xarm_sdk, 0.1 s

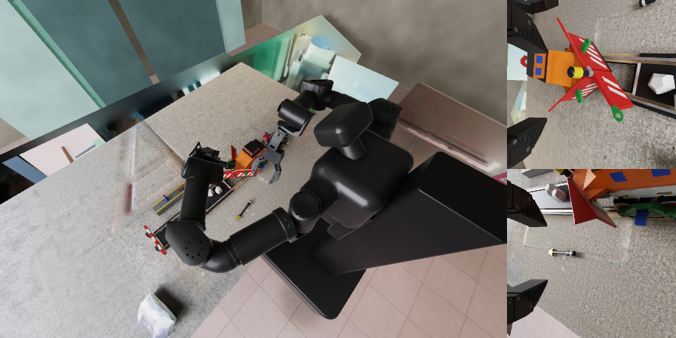R 262 126 162, -2 53 -85, -97 -21 -11, 81. L 449 177 200, 14 -70 -70, 98 20 0, 93. Camera -38 468 996, 38 -36 -85, -70 -71 -1
right.set_servo_cartesian([262.0, 125.8, 161.9, -172.5, 31.5, -73.8])
right.set_gripper_position(637)
left.set_servo_cartesian([449.2, 176.7, 199.7, 179.8, 45.3, 101.4])
left.set_gripper_position(734)

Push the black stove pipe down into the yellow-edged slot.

right.set_servo_cartesian([256.6, 162.3, 108.0, -178.3, 28.4, -79.2])
left.set_servo_cartesian([449.3, 176.7, 199.8, 179.7, 45.3, 101.4])
left.set_gripper_position(733)
